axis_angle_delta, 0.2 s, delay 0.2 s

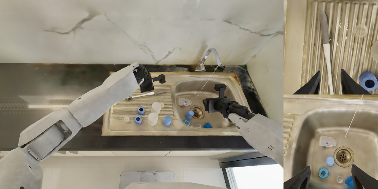R 504 -312 136, 67 5 -74, 8 -100 0, 61. L 599 9 114, 18 -31 -93, -98 -11 -16, 30. Base. Head 0 60. Camera 159 59 812, 49 0 -87, 0 -100 0

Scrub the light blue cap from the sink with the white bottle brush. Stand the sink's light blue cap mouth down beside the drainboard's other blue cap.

right position: 0.0 0.0 0.0; rotation: 0.72 -0.67 -0.21 0.1; gripper: 6.2
left position: 1.0 1.9 -5.3; rotation: -0.31 0.55 0.78 5.1; gripper: 3.0
